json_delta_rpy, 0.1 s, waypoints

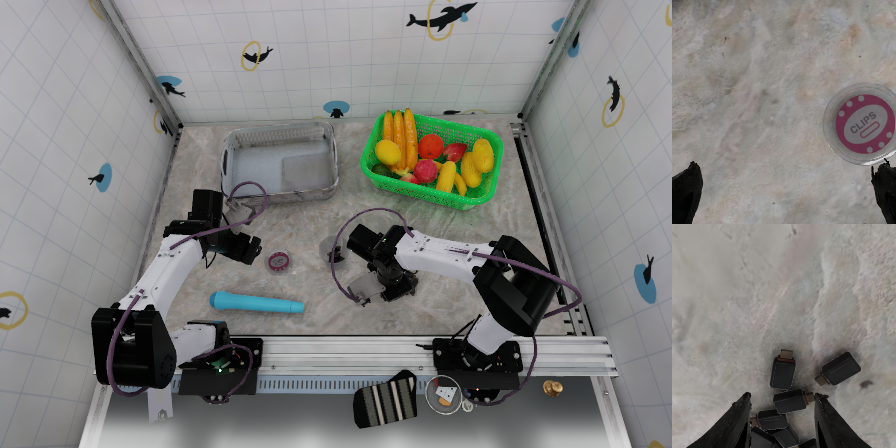R 152 -102 43, 0 -1 -100, 89 46 -1, 33. L 255 264 98, 37 -17 -91, -41 -91 0, 92. Camera -176 -29 971, 48 5 -87, 2 -100 -5

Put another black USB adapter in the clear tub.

{"right": {"position": {"x": -4.0, "y": 1.9, "z": -18.0}, "rotation": {"roll": 0.0, "pitch": 0.0, "yaw": -9.9}, "grip": 0.26}, "left": {"position": {"x": 0.4, "y": -0.2, "z": 0.1}, "rotation": {"roll": -0.5, "pitch": -0.3, "yaw": -0.6}}}
